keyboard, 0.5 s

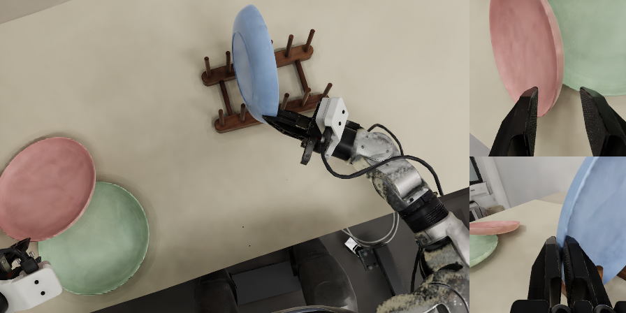R 54 697 210, -93 0 36, 36 17 92, 4. L -314 738 3, 8 80 59, 29 55 -79, 29. Camera 836, 0 98 21, 100 0 0

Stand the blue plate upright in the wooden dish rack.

R> a1 f16 s1 l1 x4 L> d1 f18 w10 k1 j1 x1
